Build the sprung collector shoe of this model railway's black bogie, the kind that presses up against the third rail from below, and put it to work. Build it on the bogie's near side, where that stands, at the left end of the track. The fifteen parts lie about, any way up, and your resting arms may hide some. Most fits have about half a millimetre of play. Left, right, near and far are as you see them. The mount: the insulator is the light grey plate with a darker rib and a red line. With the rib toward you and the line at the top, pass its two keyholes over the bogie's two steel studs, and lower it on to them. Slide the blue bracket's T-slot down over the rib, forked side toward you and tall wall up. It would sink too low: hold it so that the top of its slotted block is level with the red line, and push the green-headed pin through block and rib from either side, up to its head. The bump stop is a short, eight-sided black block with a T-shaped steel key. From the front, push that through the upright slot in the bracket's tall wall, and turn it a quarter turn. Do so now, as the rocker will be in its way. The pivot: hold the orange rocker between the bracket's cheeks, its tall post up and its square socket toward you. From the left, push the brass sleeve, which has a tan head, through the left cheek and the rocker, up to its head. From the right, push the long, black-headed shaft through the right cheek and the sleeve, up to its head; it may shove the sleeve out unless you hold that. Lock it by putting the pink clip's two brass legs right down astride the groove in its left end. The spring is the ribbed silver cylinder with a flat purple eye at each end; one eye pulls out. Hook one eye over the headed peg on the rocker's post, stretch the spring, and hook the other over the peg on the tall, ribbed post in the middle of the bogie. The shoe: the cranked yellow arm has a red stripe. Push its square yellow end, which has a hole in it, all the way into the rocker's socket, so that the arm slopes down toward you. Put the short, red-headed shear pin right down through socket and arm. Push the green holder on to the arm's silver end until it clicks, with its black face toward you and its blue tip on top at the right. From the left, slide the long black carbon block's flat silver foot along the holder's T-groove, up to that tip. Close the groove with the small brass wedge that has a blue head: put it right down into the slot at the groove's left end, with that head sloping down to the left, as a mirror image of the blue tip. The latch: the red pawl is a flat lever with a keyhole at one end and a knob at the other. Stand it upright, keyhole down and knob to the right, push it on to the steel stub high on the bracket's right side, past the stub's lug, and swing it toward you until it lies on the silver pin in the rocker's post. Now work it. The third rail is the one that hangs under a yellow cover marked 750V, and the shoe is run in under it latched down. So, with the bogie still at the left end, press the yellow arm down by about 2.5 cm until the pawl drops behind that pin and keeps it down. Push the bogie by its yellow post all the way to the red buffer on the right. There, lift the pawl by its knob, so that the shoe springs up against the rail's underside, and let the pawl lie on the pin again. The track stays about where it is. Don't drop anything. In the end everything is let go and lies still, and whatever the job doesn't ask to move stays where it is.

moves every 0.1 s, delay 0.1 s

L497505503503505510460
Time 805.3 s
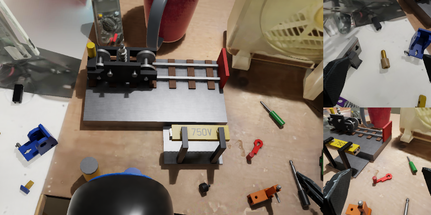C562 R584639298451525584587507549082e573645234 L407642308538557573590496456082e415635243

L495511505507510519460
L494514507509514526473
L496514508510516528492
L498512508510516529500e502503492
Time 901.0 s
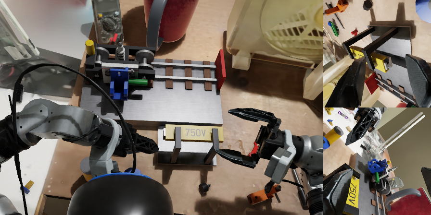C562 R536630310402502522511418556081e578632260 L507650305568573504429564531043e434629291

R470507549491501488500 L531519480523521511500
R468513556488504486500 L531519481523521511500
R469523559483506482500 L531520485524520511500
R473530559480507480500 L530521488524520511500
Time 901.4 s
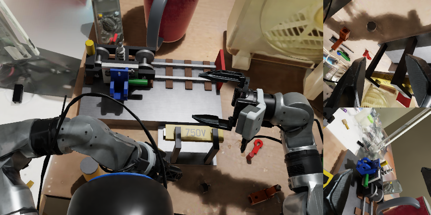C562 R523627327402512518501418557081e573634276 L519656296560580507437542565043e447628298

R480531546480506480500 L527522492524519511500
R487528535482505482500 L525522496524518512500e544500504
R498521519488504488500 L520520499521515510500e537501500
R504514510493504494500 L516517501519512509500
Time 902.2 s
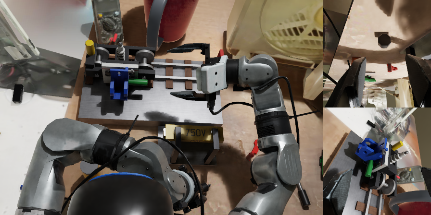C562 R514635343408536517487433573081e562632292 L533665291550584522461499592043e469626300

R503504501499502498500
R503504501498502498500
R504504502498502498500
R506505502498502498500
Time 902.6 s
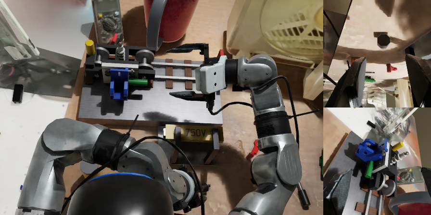C562 R514635342408536516487433573081e562632292 L533666291549584522460499592043e469626300

R506504502498502498500
R505504502
R504504502498502499500
R504503502
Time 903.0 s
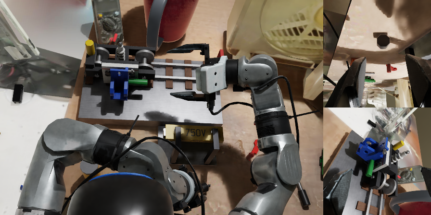C562 R514635343408536517487433573081e562632292 L533666291549584523460498592043e470626300

R503503502
R504503502
R504503502 L502506500
R504503501 L505512501499501500500
R503503501 L506516503
R503503501 L506516504
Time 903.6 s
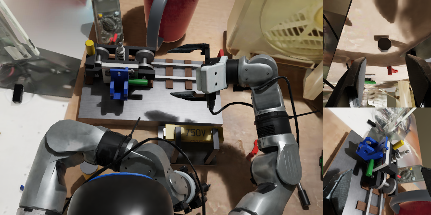C562 R514635343408536517487433573081e562632292 L534668291549584522461499592043e470627300

R504503502 L507516504
R504503502 L508515504
R504503502 L507512504
R504503502 L506510503
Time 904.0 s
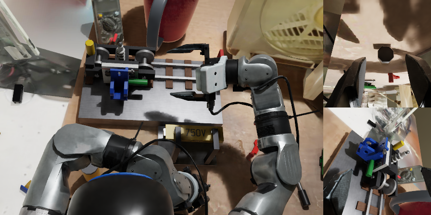C562 R514635342408536516487433573081e562632292 L536674292549584522461499592043e472631300

R504503502 L504508502
R504503502 L503506501
R504503502 L502503501
R503502501 L501502500
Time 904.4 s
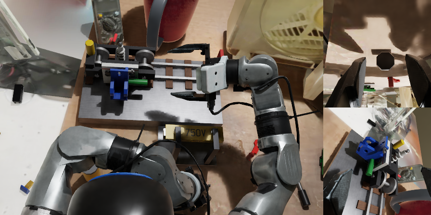C562 R514635343408536517487434574081e562632292 L538676293549584522461498592043e473632299

R502501500 L501501499499501500460
L500501498499501500460
L500500499499500500472
L500500499499500500481
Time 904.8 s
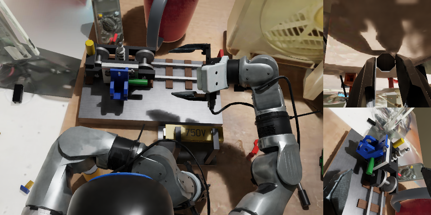C562 R515636343409537517488434574081e562632292 L538677293549584522461499592019e474632299

L500500499499500500481
L500500499499500499481
hold
hold
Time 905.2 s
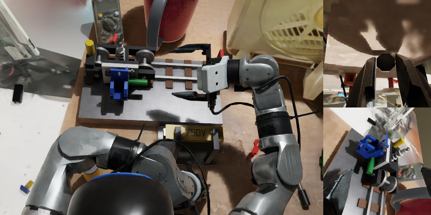C562 R515636343409537517488434574081e562632291 L538677293549584522461499592019e474632299

hold
hold
L500492499
L500485499
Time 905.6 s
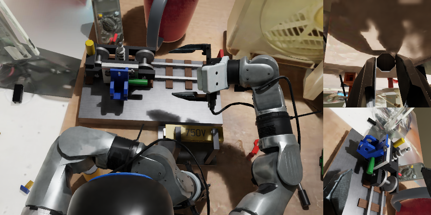C562 R515636343409537517488435575081e562632291 L538677294549584521460500592019e473632299

L486473492490497500490
L471467486481494499490
L457465490477487499490
L453465496477483500490
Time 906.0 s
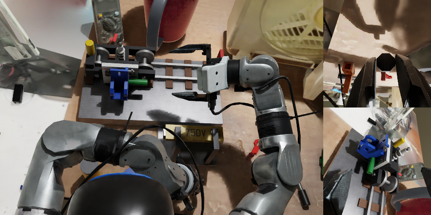C562 R515636343409537517488435575081e562632291 L531669294548587515453510588019e466628300

L455472510483477502490
L459477519487475503490
L461483526493473503490
L461486531496471504490
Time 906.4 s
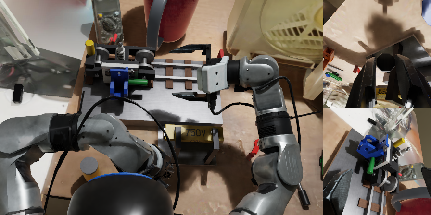C562 R515636343409537517488435575081e562632291 L514660300541590513430523567019e450623299

L460486534500470504490
L458486535501470505490
L459483535508475505490
L463479533514480505490
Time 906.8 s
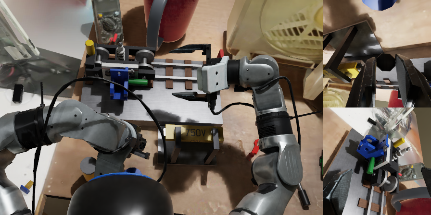C562 R515636343409537517488435575081e562632291 L498655313529592527409517538019e441619294

L482477535522489505490e495480491
L499477538527495505490e507481498
L500481546524489504490
L492485552519480501490
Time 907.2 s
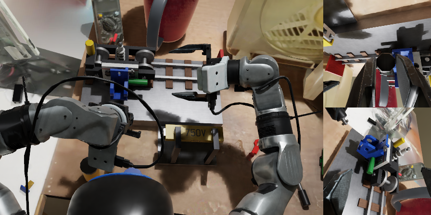C562 R515636343409537517488435575081e562632291 L493648325519583552404504528019e439614292

L486485548514477499490
L484486539511479499490
L489490523507487499490
L495492512504494499490e502493498
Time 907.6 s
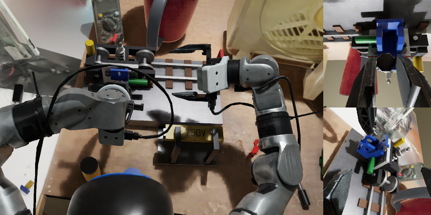C562 R515636343409537517488435575081e562632291 L489645339505574567400501507019e442614294

L498494505502498499490e501493498
L499496503
L499498501
L499497502
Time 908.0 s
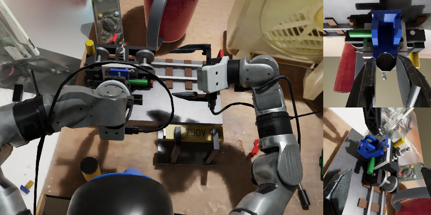C562 R515636343409537517488435575081e562632291 L489644341503573569400500504019e443613293

L499497502
L500497501
L500497501
L500497501
L500497501
L500497501
L500497501
L499497501
L499498501
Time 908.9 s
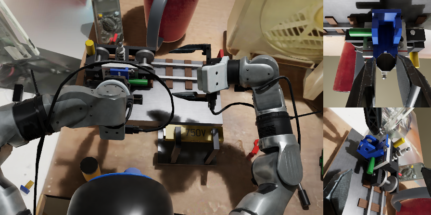C562 R515636343409537517488435575081e562632291 L489644341503572569400501504019e443613293

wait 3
L500504502
L500508502
L500512502501499501490
L501513502
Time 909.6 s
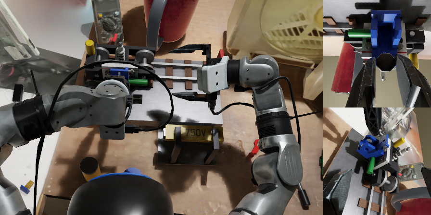C562 R515636343409537517488435575081e562632291 L488645341503573569400502503019e443613293

L501509503
L500504505e502495499
L501501505e502493498
L500501506
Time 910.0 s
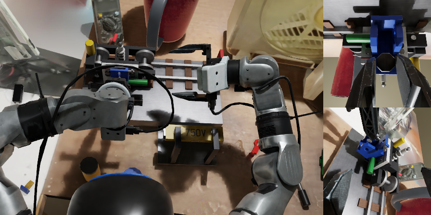C562 R515636343409537517488435575081e562632291 L488647342502572570400500503020e443614294

L500503503
hold
hold
hold
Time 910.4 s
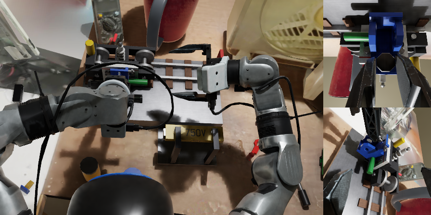C562 R515636343409537517488435575081e562632291 L488648344502572570400500502020e444613294

L501500502
L500500504
L500500506
L500500506
L500500504
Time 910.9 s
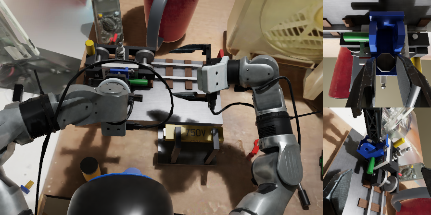C562 R515636343409537517488435575081e562632291 L488648345502572569400500502020e444613294

L500499503
L500500503
L500500502
hold
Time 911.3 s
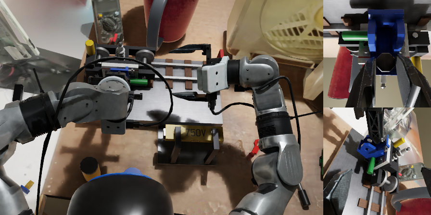C562 R515636343409537517488435575081e562632291 L488648345502572569400500502020e445613294

hold
L501500499
L501500497
L501500497
L501499499
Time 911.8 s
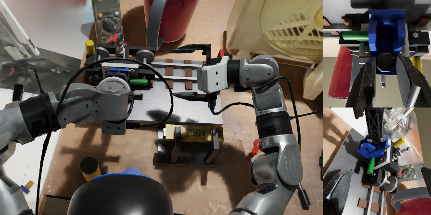C562 R515636343409537517488435575081e562632291 L488648345502572569400500502020e445613294

L500499502
L500500504
L500500503
hold
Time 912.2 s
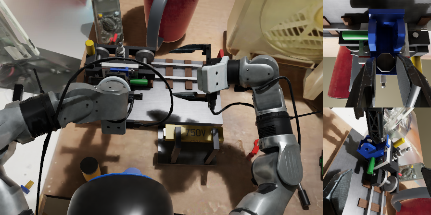C562 R515636343409537517488435575081e562632291 L488648345502572569400500502020e445613294

hold
hold
L500500502
L501500503
L501500504
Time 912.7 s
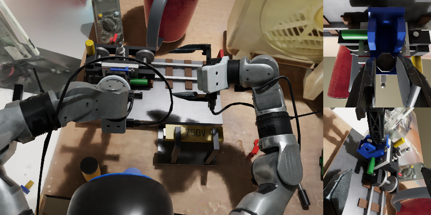C562 R515636343409537517488435575081e562632291 L488648346502572569400500502020e445613294

L501500504
L500500503
hold
hold
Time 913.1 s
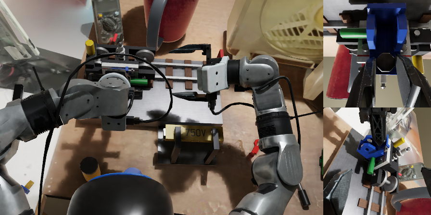C562 R515636343409537517488435575081e562632291 L488648347502572569400500502020e445613294

hold
hold
L501500500500501493490
L502500500500502485490
L502500499500501479490
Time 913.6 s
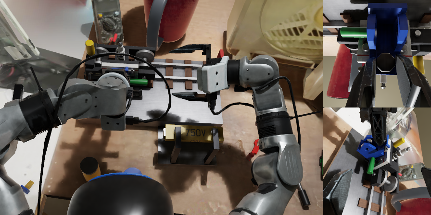C562 R515636343409537517488435575081e562632291 L488648347506572569400505503020e444613294

L503500499500501478490
L503500499500501478490
L503500499500501478490
L503500499500501478490
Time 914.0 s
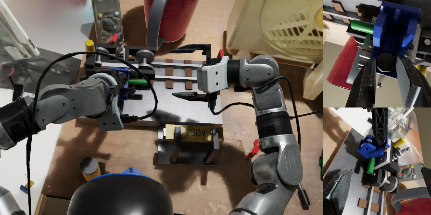C562 R515636343409537517488435575081e562632291 L489648347525568569405531504020e437617291

L503500498500501478490
L503500498500500478490
L503499499499500478490
L503499499499501478490
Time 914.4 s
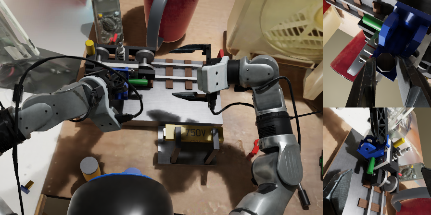C562 R515636343409537517488435575081e562632291 L489647347542559569416555505020e431622288

L503499498499501478490e489519492
L503499498499501485490e493515495
L502500498499500493490
L502500499
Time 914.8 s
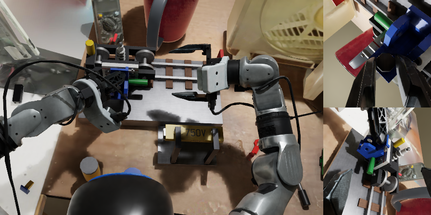C562 R515636343409537517488435575081e562632291 L489647347555549568430571505020e428627285

L502500499
L501500498
L502500498
L502500498
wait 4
L501500499500500500514
L501500499500500500513
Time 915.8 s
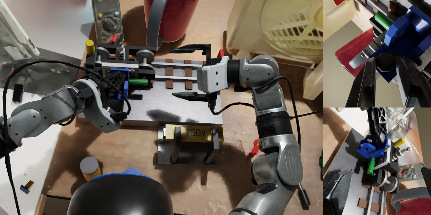C562 R515636343409537517488435575081e562632291 L489647347555548568431572504020e427627285

L501500499500500500510
hold
hold
hold
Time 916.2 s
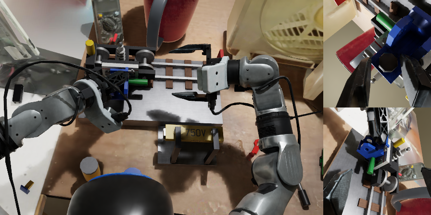C562 R515636343409537517488435575081e562632291 L490647347555548568431572505030e427627285

L495498496
L491494491
L492492489500500511500
L496491489500501521500
L500493493500501528500
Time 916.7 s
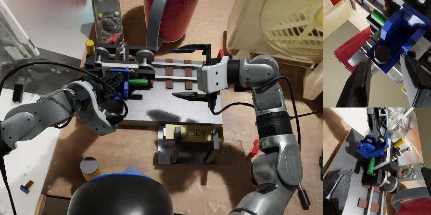C562 R515636343409537517488435575081e562632291 L487645345550552569425566504030e427625284

L500501496499499531500
L499503500499498533500
L496502502500497533500
L495501503500497533500
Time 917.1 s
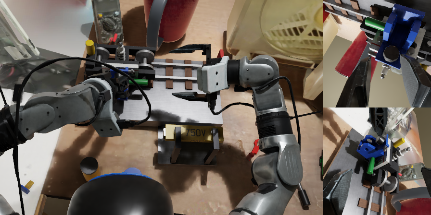C562 R515636343409537517488435575081e562632291 L489643342529567569406535506030e434618289

L495501503500497533500
L494501504500497521500
L492502503500497510500
L492501503500497503500
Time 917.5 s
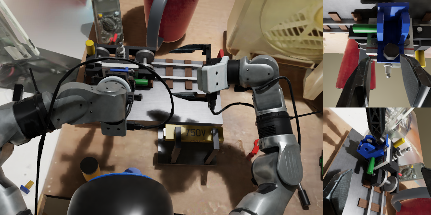C562 R515636343409537517488435575081e562632291 L490643343506572570400503506030e443613294

L496500502
L497499502
L498499502
L498499502
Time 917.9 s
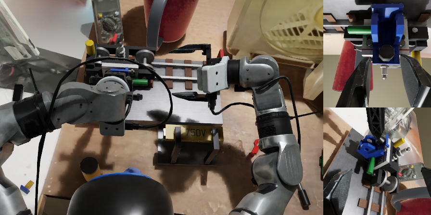C562 R515636343409537517488435575081e562632291 L489644343504572569400502504030e443613294

L498499501
L499499501
L499499501
L498499502
L499499502
L499499502
L498499502
L498498502
L498498502
L497502505
L497506508
L497508510
L497508511
L498505509
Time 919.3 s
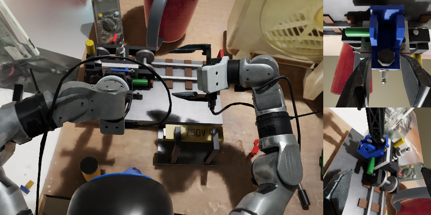C562 R515636343409537517488435575081e562632291 L488646345504572569400502504030e444614294

L498503508
L498502505
L497502504
L498501503501500500469
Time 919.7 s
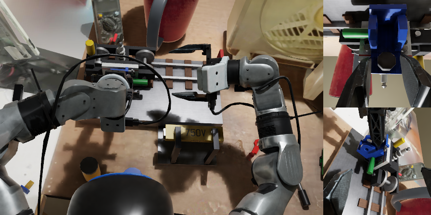C562 R515636343409537517488435575081e562632291 L489648346504572569400502504030e444615295

L498500503501500500469
L498499502501499500481
L497499502501499500481
L497499502501499500481
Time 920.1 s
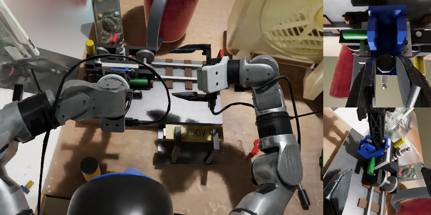C562 R515636343409537517488435575081e562632291 L489648347505572569400502504020e444615295

L498499502
L498499503
L498499502
L498499502
L498499502
L498499502
L498499502
L498499502
L498499502
L498499502
L498499502
L498499502
L498499502
L499499501505499494490
L500499500508499488490
L502499500508500483490
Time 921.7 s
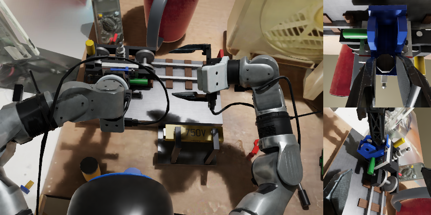C562 R515636343409537517488435575081e562632291 L488648347508570571400506505020e442616294

L502498499505500481490
L503498499503501480490
L503498499501501479490
L503498499500501479490
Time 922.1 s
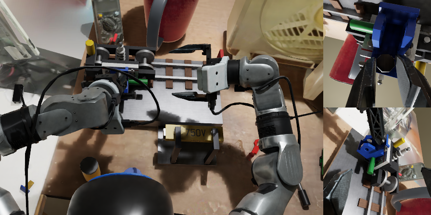C562 R515636343409537517488435575081e562632291 L489648347523562575404528505019e436620291

L503498499500501479490
L503498499500500478490
L502498499500500478490
L502498499499501478490
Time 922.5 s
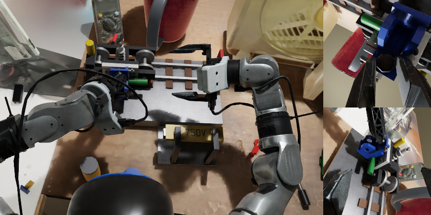C562 R515636343409537517488435575081e562632291 L489648347538554575414551506019e431625288

L502498499499501479490
L502499499499500486490e495513495
L501499499499500493490e498509498
hold
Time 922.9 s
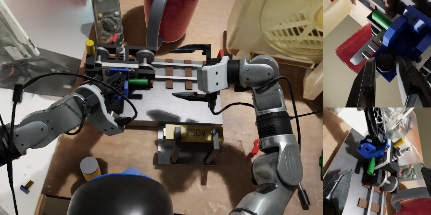C562 R515636343409537517488435575081e562632291 L489647347549546575427568506019e428629286

hold
hold
hold
hold
